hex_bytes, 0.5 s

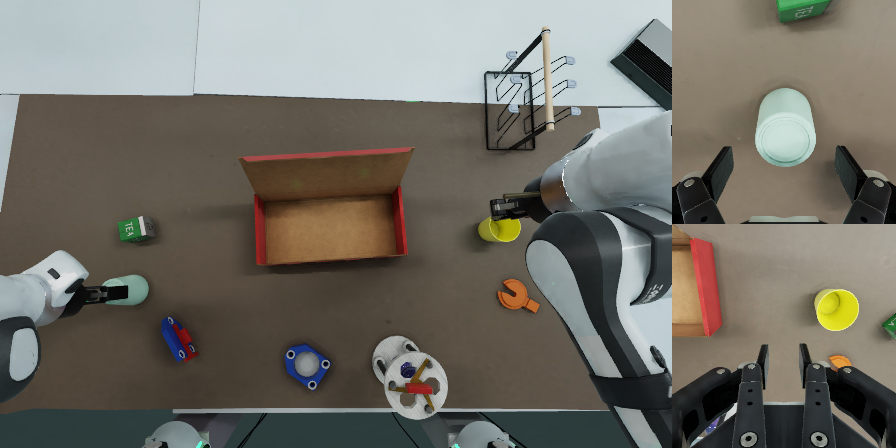R 331 609 110, 0 100 0, 100 0 7, 30. L -491 778 -43, 0 100 1, 100 0 7, 88. Camera 882, 2 99 15, 100 -2 0

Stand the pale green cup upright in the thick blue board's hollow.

800800800800800800A7B806805806800800800000
